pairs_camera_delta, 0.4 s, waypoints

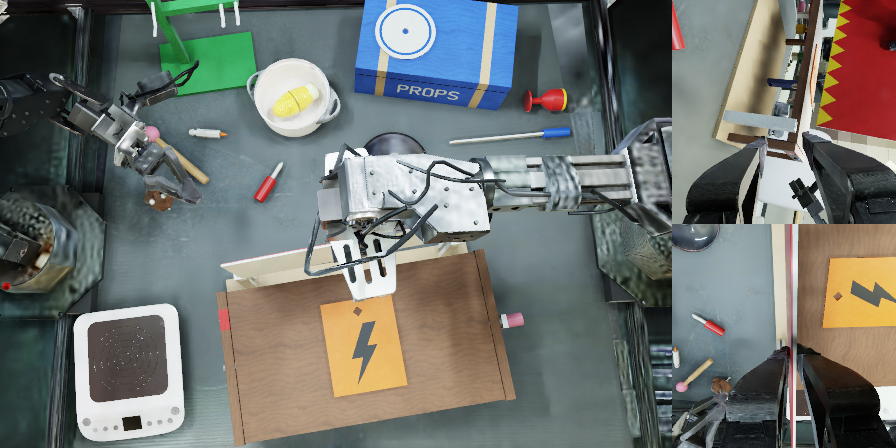R 16 22 707, 2 21 98, 18 96 -21, 3. L -197 -38 845, 81 56 18, 25 -6 -97, 27. Camera 949, -1 -21 -98

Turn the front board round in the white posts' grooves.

R: position x=-2 y=-4 z=+10 rotation rx=-0.1 ry=-2.1 rz=+1.2 grip=-3 | L: position x=+0 y=+0 z=+0 rotation rx=+0.0 ry=+0.0 rz=+0.1 grip=-1
